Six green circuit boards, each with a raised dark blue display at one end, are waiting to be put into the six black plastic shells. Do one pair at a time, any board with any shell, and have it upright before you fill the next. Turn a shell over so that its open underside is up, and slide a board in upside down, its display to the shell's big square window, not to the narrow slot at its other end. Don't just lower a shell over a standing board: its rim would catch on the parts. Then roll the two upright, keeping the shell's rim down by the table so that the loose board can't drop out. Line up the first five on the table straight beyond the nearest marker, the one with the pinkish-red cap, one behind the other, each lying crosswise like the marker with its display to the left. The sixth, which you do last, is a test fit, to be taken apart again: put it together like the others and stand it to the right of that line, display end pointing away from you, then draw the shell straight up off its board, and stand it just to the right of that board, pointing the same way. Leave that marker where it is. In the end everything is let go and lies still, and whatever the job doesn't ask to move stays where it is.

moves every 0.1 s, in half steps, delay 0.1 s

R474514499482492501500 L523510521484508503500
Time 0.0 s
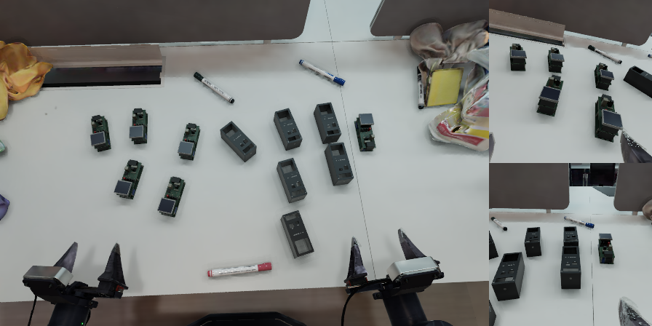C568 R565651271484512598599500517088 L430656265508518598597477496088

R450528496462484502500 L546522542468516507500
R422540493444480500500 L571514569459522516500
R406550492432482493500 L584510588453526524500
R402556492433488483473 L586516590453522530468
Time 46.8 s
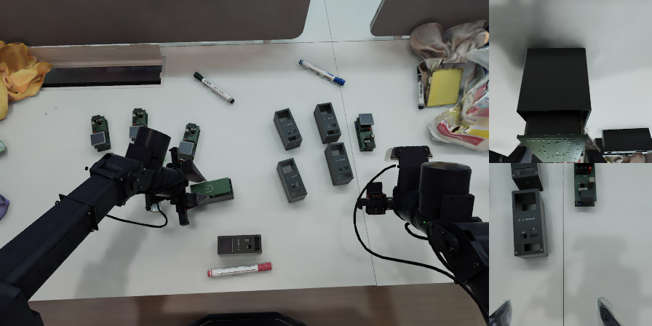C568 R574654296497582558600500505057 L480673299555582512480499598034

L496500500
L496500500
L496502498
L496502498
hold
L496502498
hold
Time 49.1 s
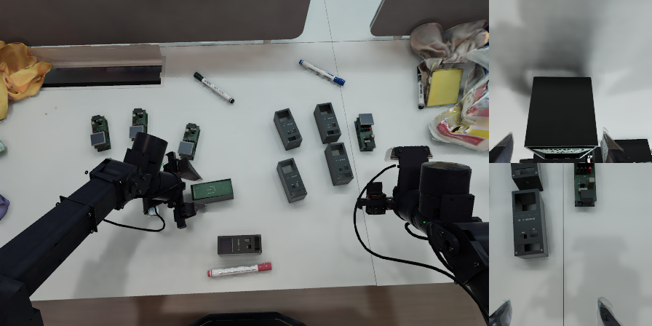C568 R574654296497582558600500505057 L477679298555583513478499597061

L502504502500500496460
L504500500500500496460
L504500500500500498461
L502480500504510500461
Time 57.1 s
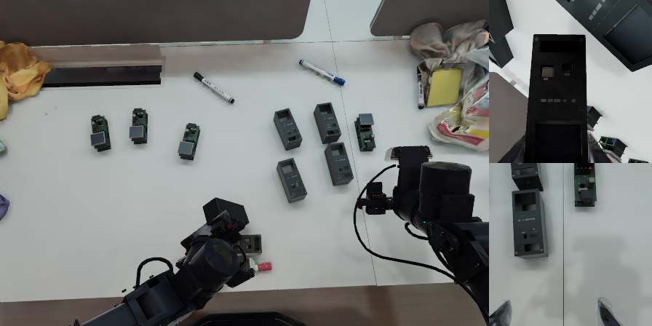C568 R574654296497582558600500505057 L493661280525561575428563472039

L542520510503498478490
L532508511479476479490
L523496513465462474490
L510506508459458476490
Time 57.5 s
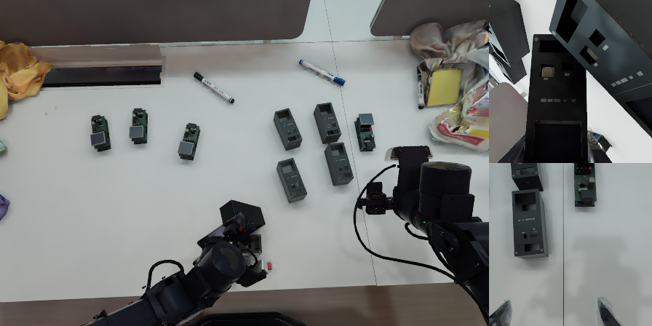C568 R574654296497582558600500505057 L498666281523565572437567460039

L504508508457460474490
L504502508457462470490
L502502508455464466490
L502504506456468464490
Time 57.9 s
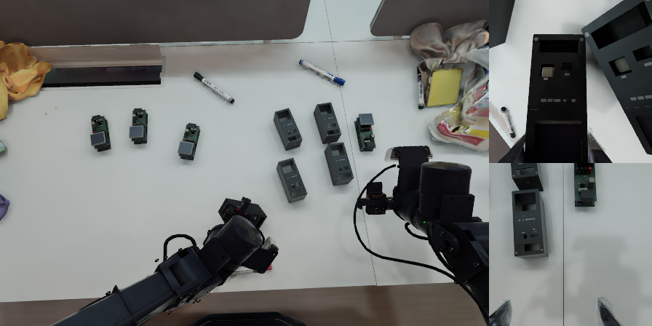C568 R574654296497582558600500505057 L497668283516581557460558429039

L500508506456472460490
L500510506456476458490
L502514502454482454490
L502518496454486452490
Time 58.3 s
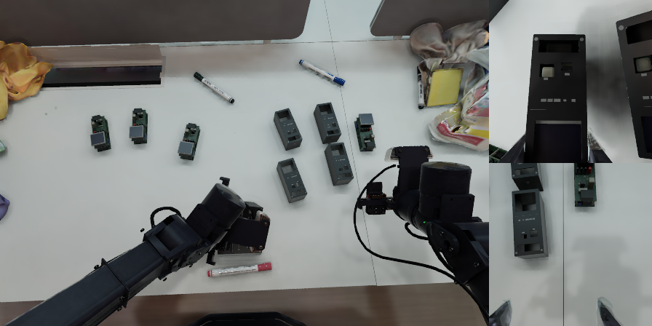C568 R574654296497582558600500505057 L493670286526589538488542410039

L505522488454490450490
L507524480454494448490
L511526474456500450490
L515526469460504452490
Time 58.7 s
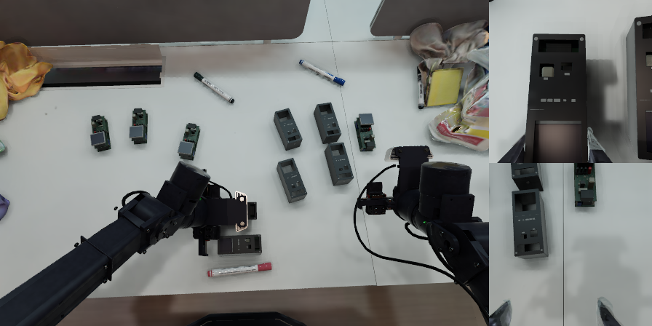C568 R574654296497582558600500505057 L490675286547586519506519402039

L519518473468506461490
L517508487477506467490
L516500491489506477490
L516498491495506486490
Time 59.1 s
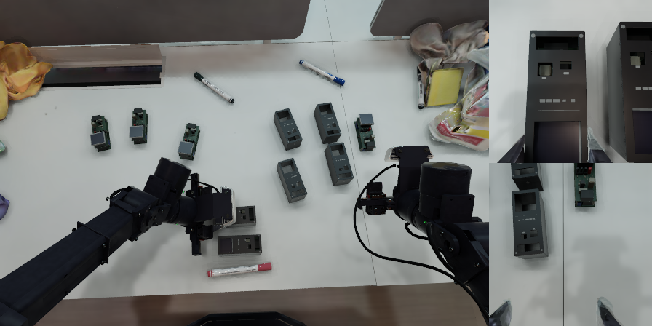C568 R574654296497582558600500505057 L490678284561579507508503400039

L516498491498506492490
L516498491498506492490
L516498491496506492490
L516498491498506492490
L516498491498506492490
L514498491498506492490
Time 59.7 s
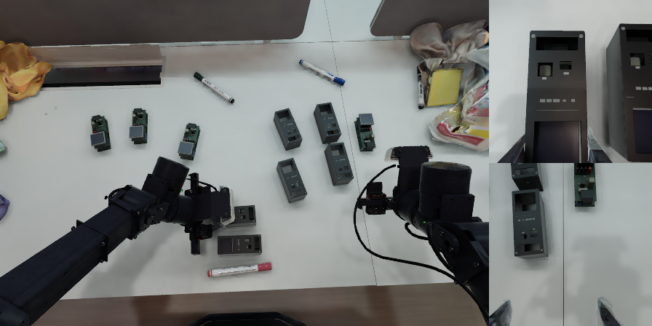C568 R574654296497582558600500505057 L490678284562578507508502400039

L514498491498506492490
L514498491498506492490
L514498491498506492490
L514498491498506492490
L514498491498504494490
R466514504502492498500 L519498487496506498490
R430526509504484498500 L521498483494508502490
R393542511506478500500 L519498485494508500508
R379548515508478500500 L509500488496504498500
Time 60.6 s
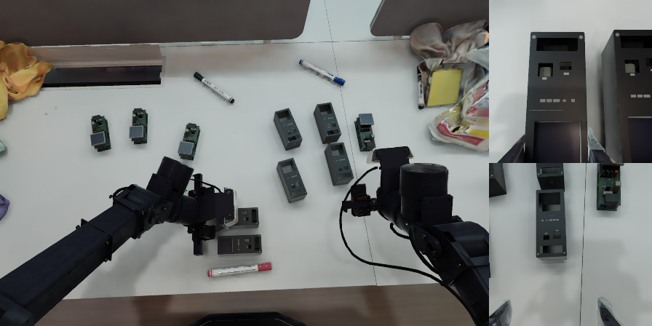C568 R561658297491580559599499516057 L492678283561579504505501400039

R373548516508480502500 L504500494498502498514
R377544519510482502500 L502500496498502498507
R403536516510488502500 L500472500
R427526513508494502500 L500442504502500498500
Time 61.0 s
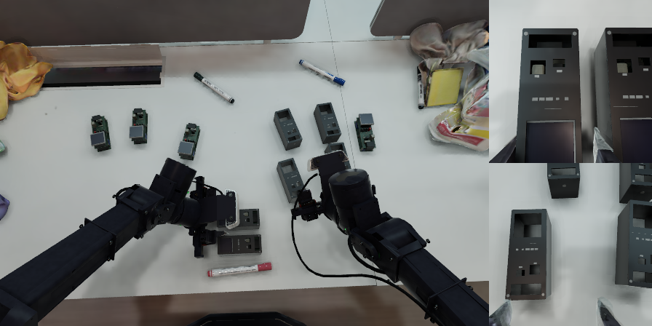C568 R536668299481577560595499531057 L491677282560580501505498400047

R466512510 L489436526504484502500
R490504506 L478444543504468506500
R502498506 L459468570501442512500
R504500504 L448478592501424512500
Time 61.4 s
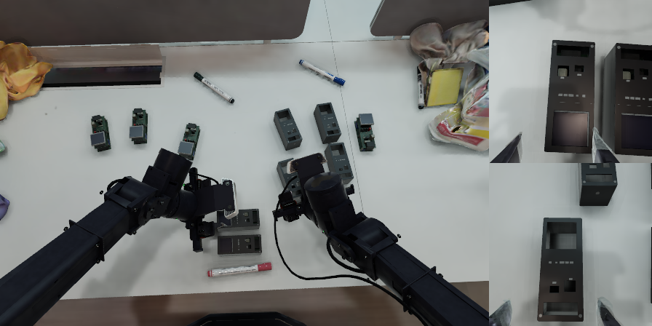C568 R532669300480576561595500532057 L488671288554583512522499402047

R504500502 L445484604504414508500
L447484608508410502500
L447488606510410496509
L445486606514410493509
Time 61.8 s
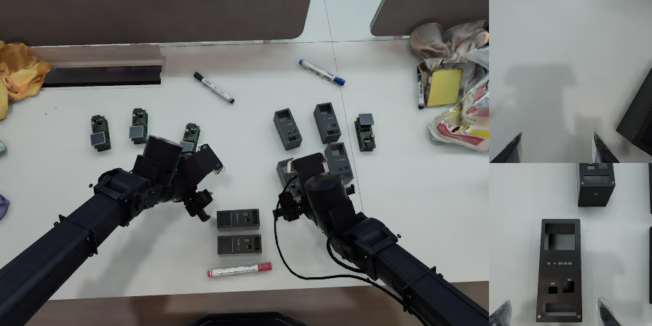C568 R533668300480576562595499531057 L477670305535586538570503428050

L445482604519412489506
L447480602521414485500
L458480584521430483500
L465480567521444485500
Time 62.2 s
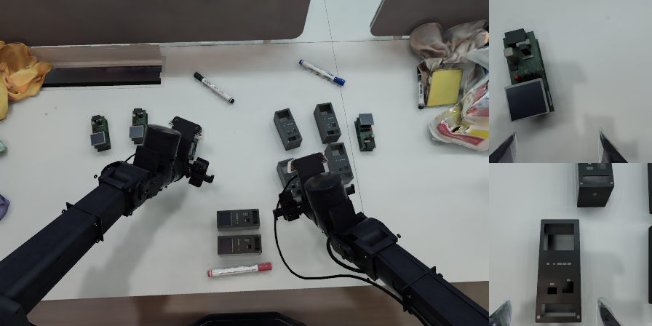C568 R533669300481576562595499531057 L468671321515581557596503472055

L482480541514468491500
L493480526510486494500
L497480518508496496500
L497482516508498498500
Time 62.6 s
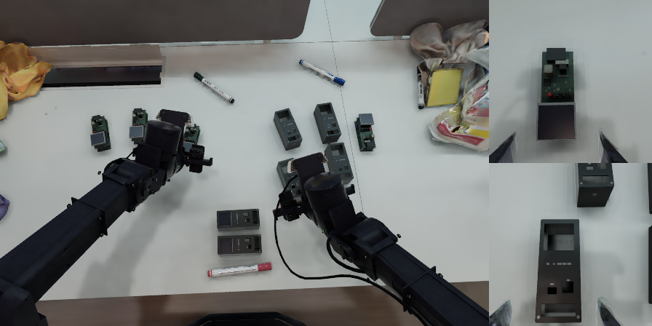C568 R533669300481576562595499531057 L466670324509578561599500485055

L499482514508498498500
L499482514508498498500
L497486512506498498500
L498490508
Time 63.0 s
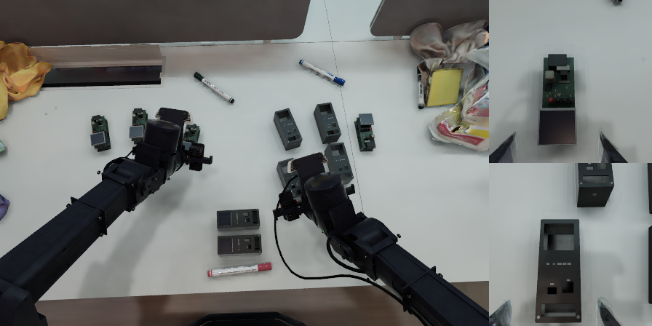C568 R533669300481576562595499531057 L466669326510577563599500485055

L500494504
L500496500
hold
R498518506 L502516506
R498536510 L502536510
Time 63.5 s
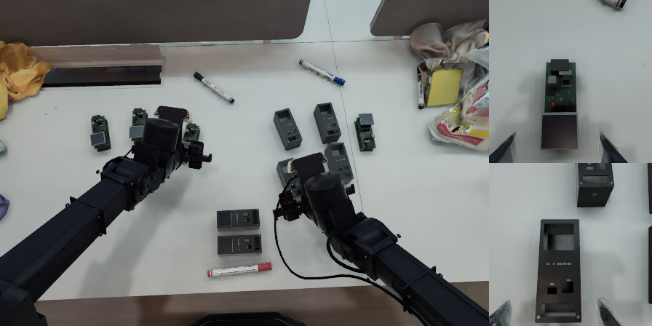C568 R532669300481576562595499531057 L465668327510576565599500486055

R497548512 L501554512
R495548514 L500562510
R493536512 L502548510
R494524510 L502536508
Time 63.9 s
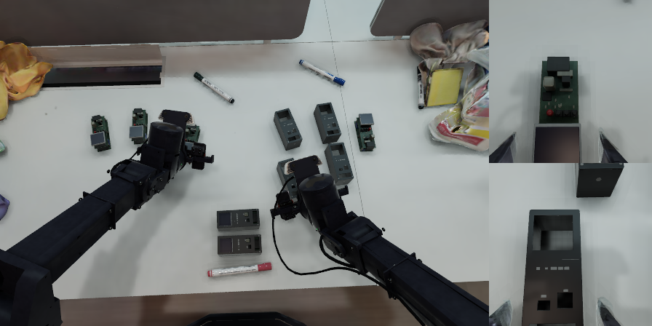C568 R532679302482577561595499530057 L466678329509576565599500486055

R496510506502498502460 L502522502498502502460
R498504502500498502460 L500514498498502502460
R496502498500498502460 L500510498498500500460
R496502498500498502461 L500510498498502500467
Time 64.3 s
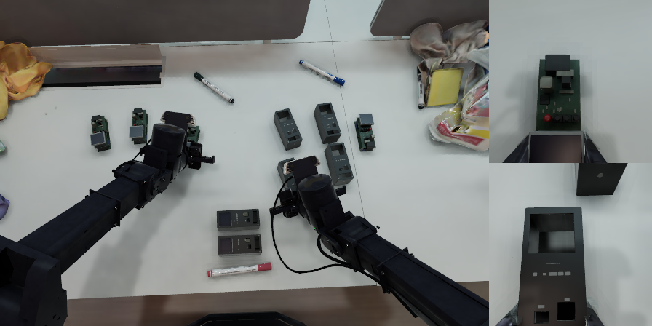C568 R532680303481576562596500530039 L466679330509576565599500487034

R500478496496498502461 L498488490494502500467
R502452494494500502461 L497466482488500497467
R521426483472510507490 L484448445463494486490
R539416470451518514490 L474436417443490477490
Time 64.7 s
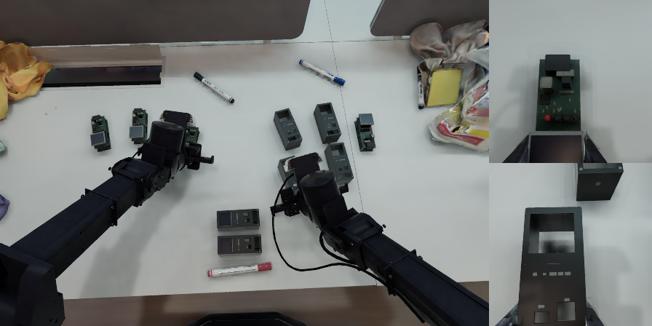C568 R533672303480579558596503528039 L466674326511581557599496487034

R556444452435528519490 L467454392429482473490
R557474440427534521490 L463474380421476473490
R553490438423540523490 L467484378419470472490
R549490442425544525490 L473480383421466471490
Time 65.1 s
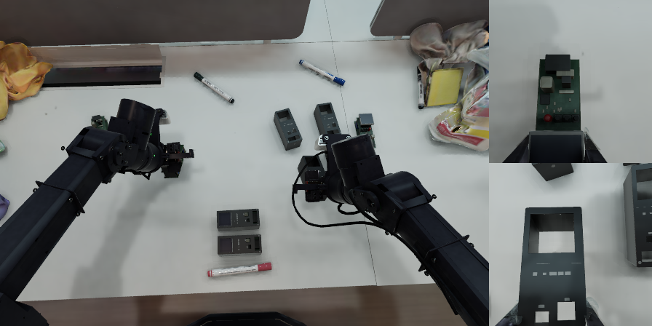C568 R544662298479594527598522501039 L458665309521595521597477508034

R547490444431546525490 L475484385421462473490
R542488446433548527490 L477482387423458473490
R538488450435552529490 L479482391425454475490
R536486452437554529490 L481480395427452475490
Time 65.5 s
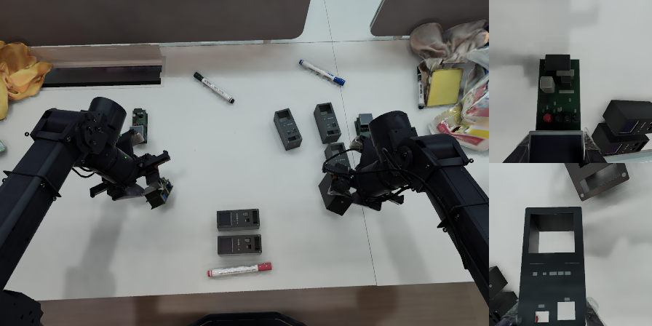C568 R554660291467594497587529459039 L452661291536592486586473544034

R532486451439556529490 L482484399431448473490
R530484453441558529490 L482484399435444471490
R528488459443560532490 L488500415439446475490
R528490463445560532490 L491518430441450477490
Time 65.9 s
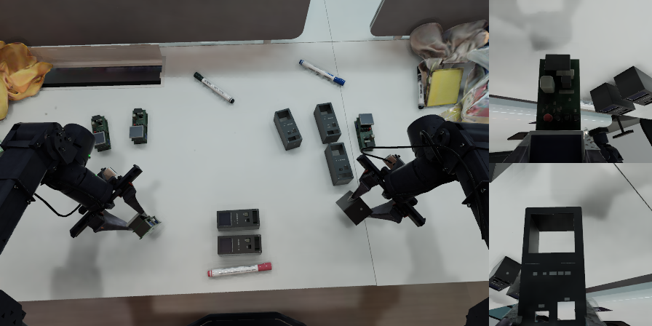C568 R562659285448583482559521422039 L447661274557576469561486578034

R524508465449558532490 L498532452457466484490
R521524469453554530490 L505536472473478487490
R511534480467538523490 L509528488486488491490
R502536490481522515490 L506520492490494494490
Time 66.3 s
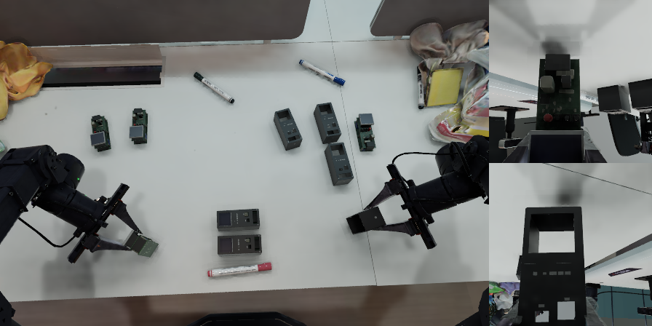C568 R568665279430569481528503404039 L446669268566567466548498588034

R494526496492510510490 L506506492492496494508
R492518498494506508490 L506498490492496494500
R492506498496504506508 L506498490492498496524
R492502496496504506500 L506498490492498498524
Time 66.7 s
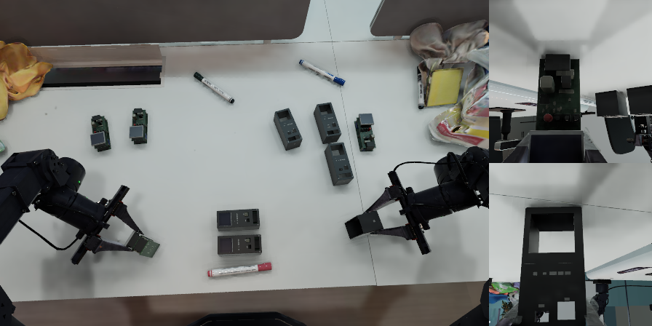C568 R568669279427567483524501403039 L445670269567566467546497589043

R492502496498502506524 L506498490498498510515
R494502494496500504524 L507500488505498520500
R492498494498500490514 L504502492520498543500
R492496494501500478500 L502506496527498561500
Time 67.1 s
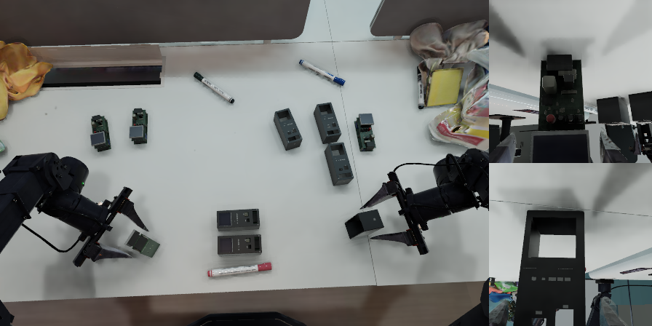C568 R568670279428567483523501403063 L447671267557577471547498588057

R494498496508500454500 L502508500533496570500
R498504496513502439500 L498510502535494572500
R500504500515504429500 L496510502535492574500
R504506502515508425500 L494508504537490574500
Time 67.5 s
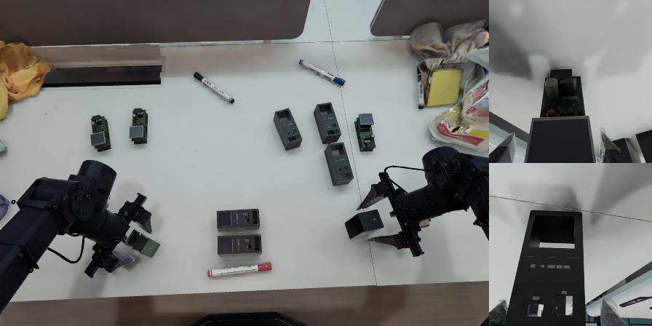C568 R566670279457589490526502403063 L448672267517598492549499587057

R506506502517508423500 L492506504537490574500
R506504500517508423500 L490504502539492574500
R508502500517508423500 L490502500539492574500
R510502498519508423500 L488502499541492576500
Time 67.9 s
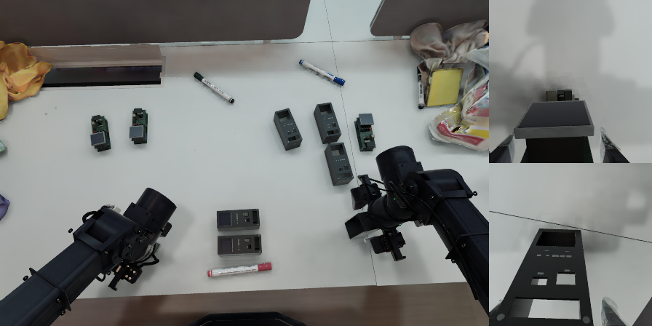C568 R565671279504600501526500404063 L450673267471594516548500588057

R512500499520508421500 L486500499541494578500
R514496499520508421500 L486494499541494578500
R514494499520506419500 L488488501539496568500
R514488499522506419500 L488486499535498560500
